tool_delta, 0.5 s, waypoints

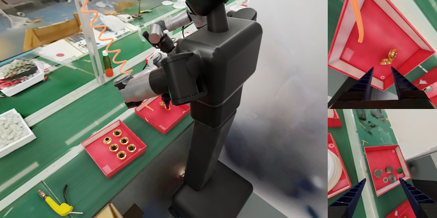R 138 805 1134, 66 75 7, 48 -36 -80, 99. L 35 880 853, 0 100 -1, 5 1 100, 54. Camera 942, 1 73 68, 100 -2 0

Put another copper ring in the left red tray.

R500500500500500500501 L496514503500500499501
